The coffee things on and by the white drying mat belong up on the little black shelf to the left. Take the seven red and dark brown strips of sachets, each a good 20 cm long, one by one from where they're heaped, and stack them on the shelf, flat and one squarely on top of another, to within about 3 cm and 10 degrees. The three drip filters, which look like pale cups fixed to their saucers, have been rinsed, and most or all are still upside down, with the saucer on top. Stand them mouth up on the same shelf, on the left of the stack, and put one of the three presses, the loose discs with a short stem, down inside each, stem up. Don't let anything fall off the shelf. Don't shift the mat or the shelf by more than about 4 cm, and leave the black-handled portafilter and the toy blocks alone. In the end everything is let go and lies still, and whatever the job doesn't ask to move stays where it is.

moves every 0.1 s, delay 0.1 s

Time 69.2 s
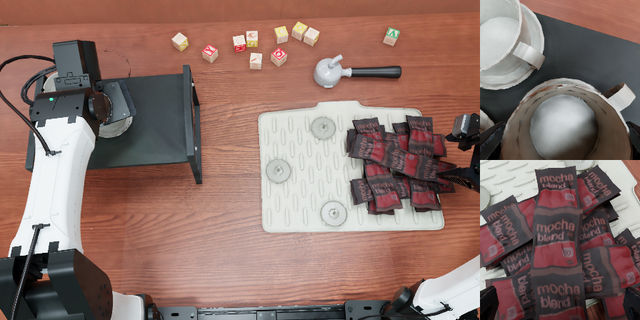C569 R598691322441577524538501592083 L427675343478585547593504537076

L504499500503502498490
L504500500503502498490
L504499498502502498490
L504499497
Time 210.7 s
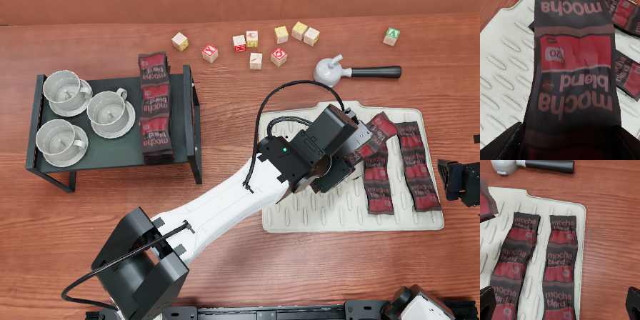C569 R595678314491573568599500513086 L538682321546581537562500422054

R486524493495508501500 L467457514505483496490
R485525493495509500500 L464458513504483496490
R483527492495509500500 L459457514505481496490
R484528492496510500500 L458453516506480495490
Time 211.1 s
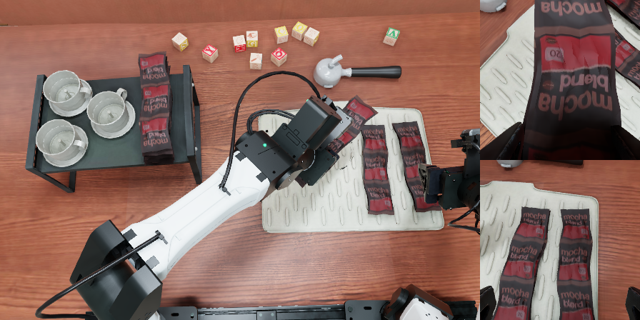C569 R589683314492574567599501512086 L529678323540581542572500431054

R485528492496511500500 L456454514506480496490
R486528492495511500500 L456457514506480496490
R488527492495511499500 L456458515506479496490
R489526493496511499500 L455458515506479496490
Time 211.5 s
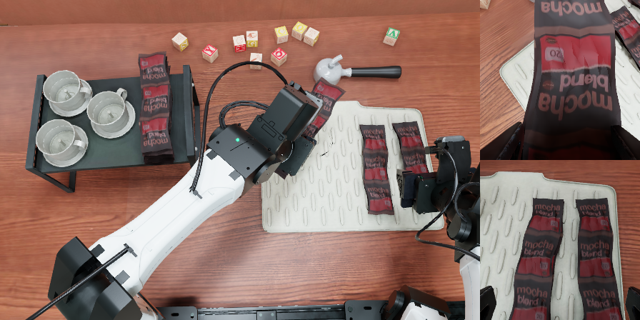C569 R581689313494575566600501508086 L517672326530582549584501446054

R491525493496512499500 L455458516507479496490
R492524493497512499500 L455456517508480495490
R494524493497511498500 L455455516509480495490
R495524494497511498500 L454455516509480495490
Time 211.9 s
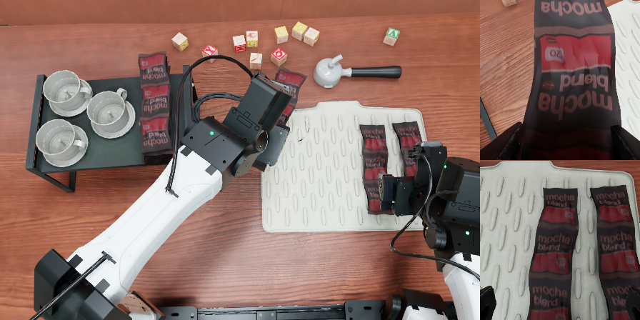C569 R575695312496576565600502505086 L503669329519583552593502463054

R498524496497510498500 L454456515509480496490
R500526497497510498500 L454458515509480496490
R503527497498509498500 L453460515510480496490
R504528496497508498500 L454461514510481497490
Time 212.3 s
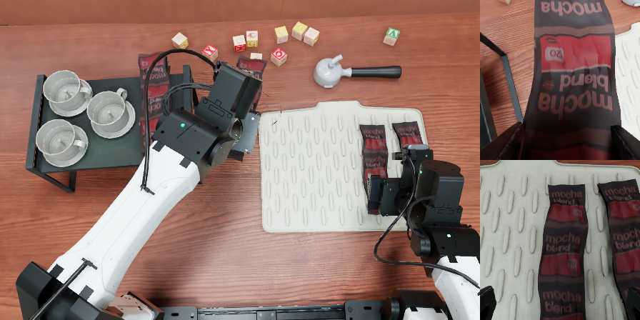C569 R572701314499576565600502500086 L488666333507583556599502483054

R506522495497506498500 L466464509509486497490
R506516495497505498500 L470466508509487497490
R506512496498505497500 L472466508509488497490
R506512496498504497500 L471466508509488498490
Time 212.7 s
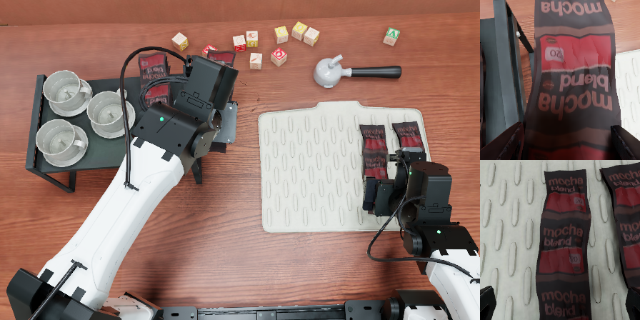C569 R572704314500577564600502499086 L480665335501583556600503493054

R506512495499504497500 L474466507510490498490
R506511494499504498500 L478467506510491498490
R506510494498504498500 L480468505509492498490
R506508495498504498500 L481469504509493498490
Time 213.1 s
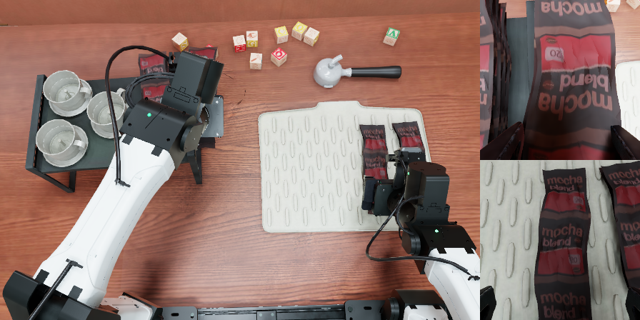C569 R572705314500577564600502498086 L475665336497583556600503501054

R505508495499503497500 L482469504509493498490
R505507495499503497500 L483469503509493499490
R505506495499503498500 L483469503509493499490
R504503497 L484469503509494499490
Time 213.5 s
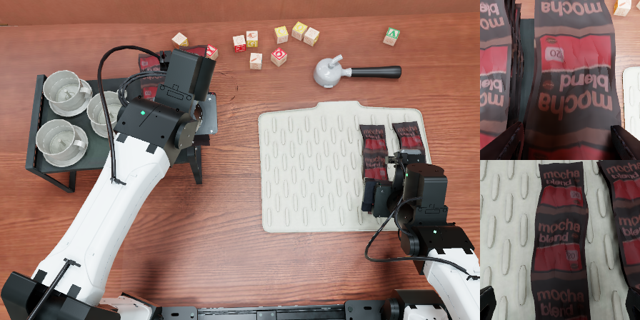C569 R573706313502578563600500496086 L472665337495583556600503505054

R502501499 L486469503509495499490
L489469502509496499490
L491469501509497499490
L491469501509497499490
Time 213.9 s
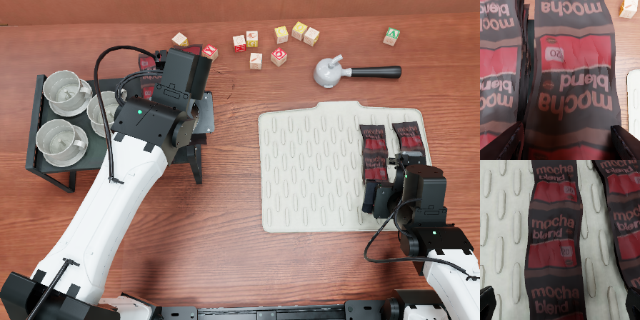C569 R573707313504578562600499495086 L470664337494582557600503507054

L493473501508497499490
L495482501505498499490
L498495501
L499503500
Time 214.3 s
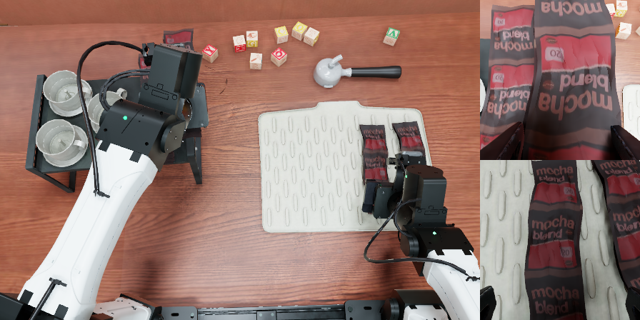C569 R573707313504578563600499495086 L468656338493577563600501510054

L501504500
L501503500
L501504500
L501503500
L501503500
L501503500
L501503500
L501503500
L501503500
R499505502 L494504500
R498510504 L488506499
R498521505498498500500 L476510498
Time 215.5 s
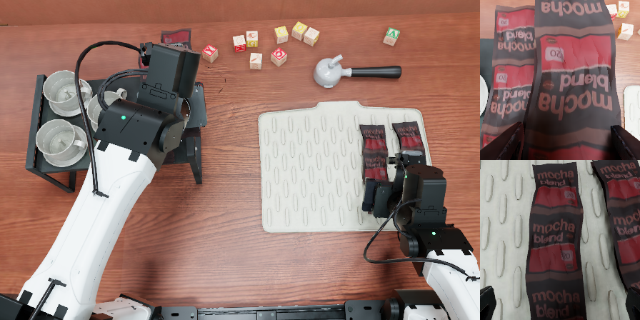C569 R573707314504576565600499495086 L466656338492578562599501512054

R499527505497498500500 L471511495
R499523501496499500500 L479505494
R500520500497499500500 L485504494501504500490
R500517503 L490506496501505499490
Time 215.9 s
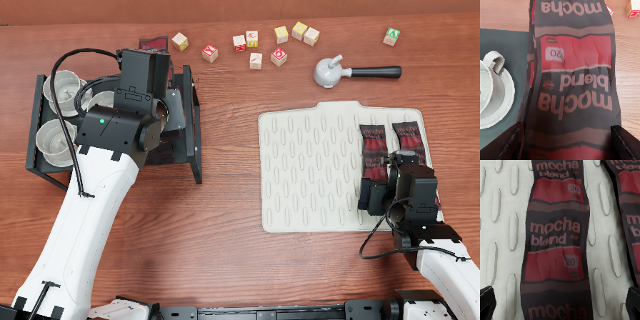C569 R573713316503576564600499495086 L457660337490578561599502514054

R500518502 L489511495500504499490
R500516499496499500500 L491509496500504499490
R500512499497499500500 L497507496500505499490
R500509500 L501506497501505499490
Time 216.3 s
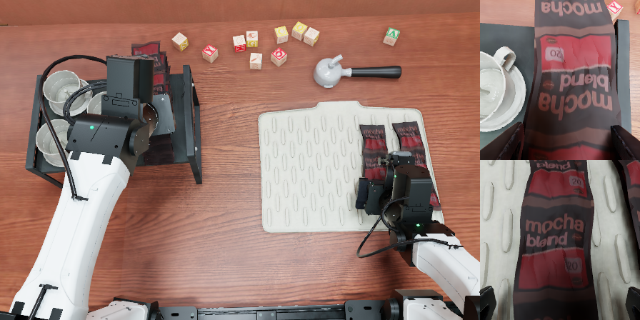C569 R573717317503577564600499495086 L452664337490579560599502515054

R500508500 L503507497501504500490
R500508499 L503507496501504500490
R500508499 L502507496501504499490
R500508499 L502506496502503499490
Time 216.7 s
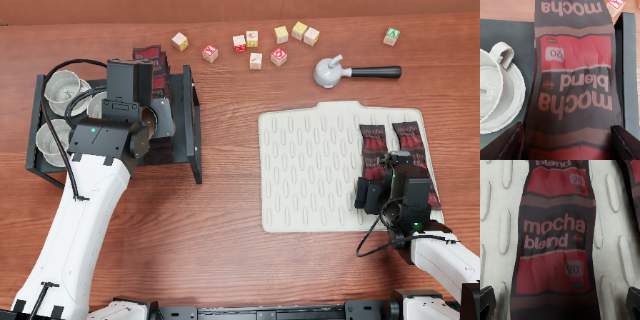C569 R573719318503577564600499495086 L452667337490579560599502513054

R500507499 L502505496501503499490
R500506498 L503504496500503499490
R500504498 L503503497500503499490
R500504498 L502503497500503500490
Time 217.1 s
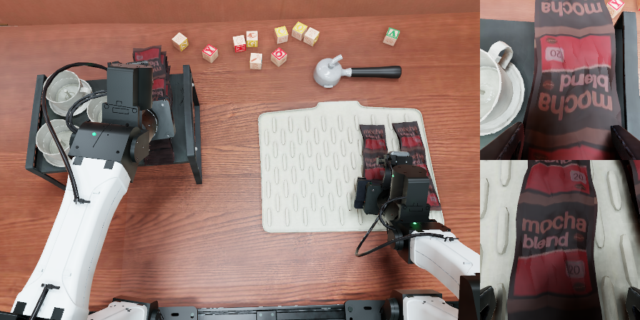C569 R573720318503577564600499495086 L452667337491579561599501513054

R500504499 L502503497500503500490
R500504498 L503503497500503500490
R500502499 L503503496500503499490
L502502496
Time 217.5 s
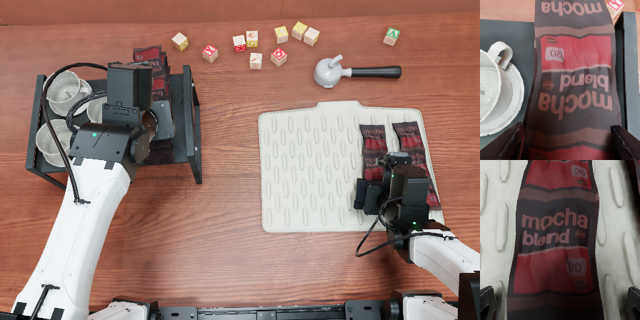C569 R572720318503578563600499496086 L452667337491578562599502513054

L502502497
L502502499
L502502499
L501502499
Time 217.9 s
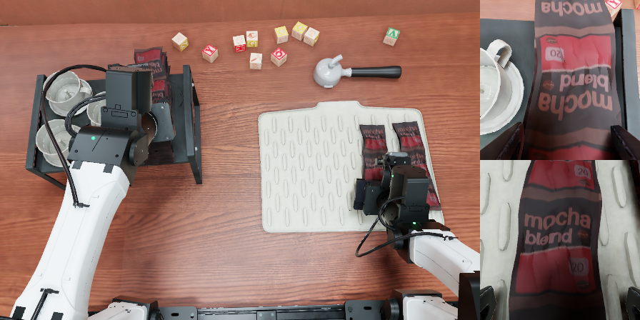C569 R572720318502578563600499497086 L452667336492578562599501512054

hold
hold
hold
R500500501500500500460 L501501500500500500521
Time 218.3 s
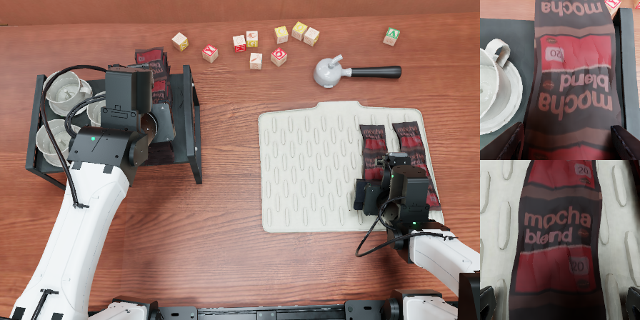C569 R572721318502578563600499497086 L453667336492578562599501511054

R500500501500500500460 L500501500500500500521
R501499501500500500460 L500501500500500500518
R501499501500500500460
R501499501500500500460 L499498501
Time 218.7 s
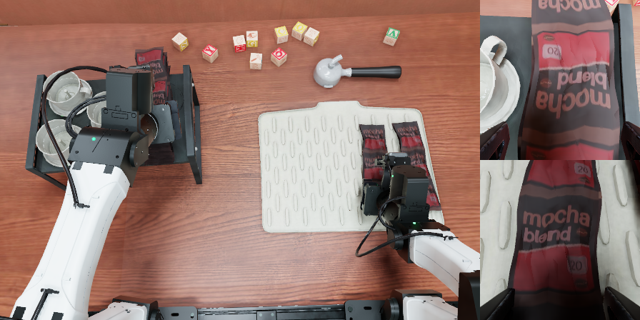C569 R572721318502578563600500497057 L453668336493579561599501510074

R501499501500500500460 L499498501
R500493505502500500490 L500491502
R500487509504501500490 L501484503503500500500
R500473512506500500490 L503470501503501500500
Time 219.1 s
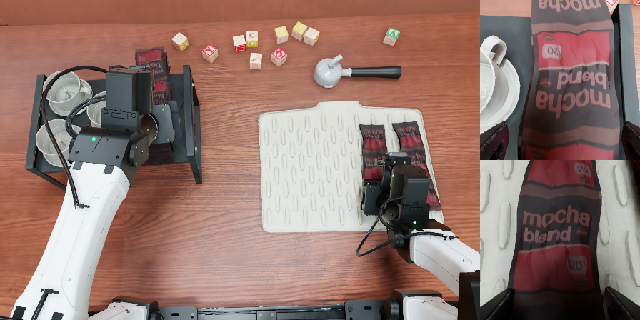C569 R572720318502578562600500497057 L453668335493579561599501510074

R500461513507500500490 L504457498504502500500
R497456515508496500490 L511458499504506500500
R494456519510492500490 L517466498504511500500
R489463518508484500490 L527478498503518500500
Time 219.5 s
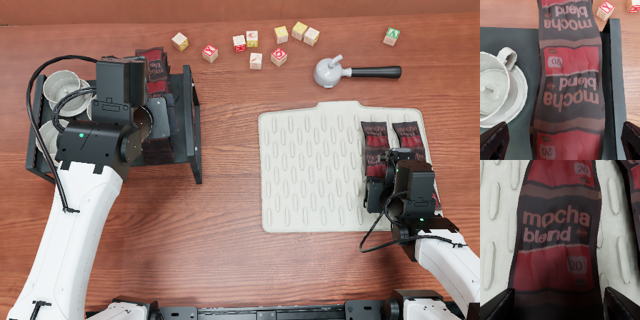C569 R572712318501578562600499500057 L454658334494578562600501508074

R484469516506478500490 L534485497502523500500
R480471516506474500490 L538487497502526499527
R478471517507472500490 L539487497502527499527
R477473517506471500490 L540489497502527499512
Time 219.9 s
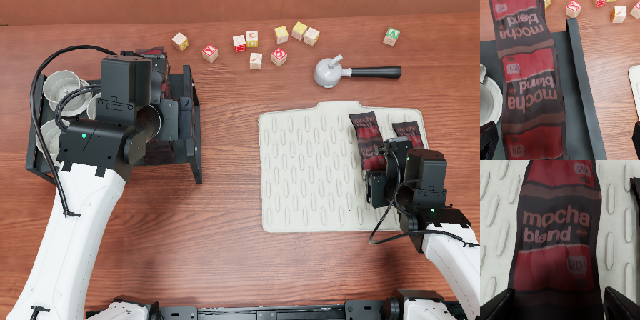C569 R568707321487578561598500520056 L463657334509578562599501485100

R476475515505470501490 L540491497501528500500
R476475514506470501490 L539496497500528500500
R476474515507469501490 L539500498500528500500
R476475514507469501490 L538504498500528500500
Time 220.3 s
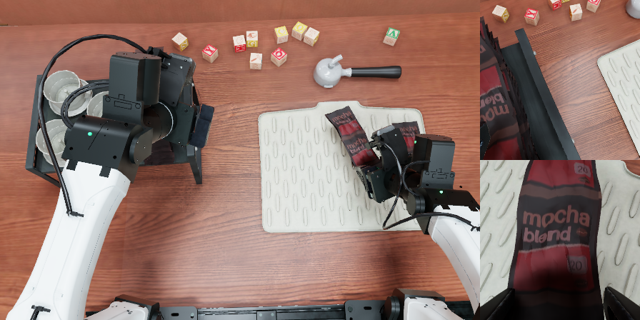C569 R562703323471580553589501546056 L473656333524578558592501460100

R476475514507469502490 L538505498500528500500
R476475513507470502490 L537506498500528499500
R477474514507470502490 L537507498501529499500
R477474513507470502490 L537508498501529499500
